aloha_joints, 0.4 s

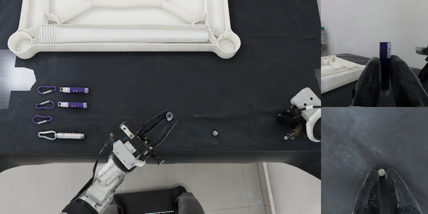R joints -46 -75 62 51 62 -4 52, 284 -350 12, 47 33 -82, 57 -82 0, 8. L joints -30 17 -41 21 -28 -43 -17, 277 -49 134, 55 -76 35, -81 -59 1, 12. Camera 149 -8 719, 26 -5 -96, -11 -99 3
[-0.526, 0.298, -0.718, 0.362, -0.482, -0.751, -0.303, 0.15, -0.806, -1.304, 1.090, 0.899, 1.081, -0.062, 0.903, 0.10]

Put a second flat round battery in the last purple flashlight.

[-0.526, 0.298, -0.718, 0.362, -0.482, -0.751, -0.303, 0.00, -0.804, -1.390, 1.076, 0.783, 1.097, -0.002, 0.892, 0.06]
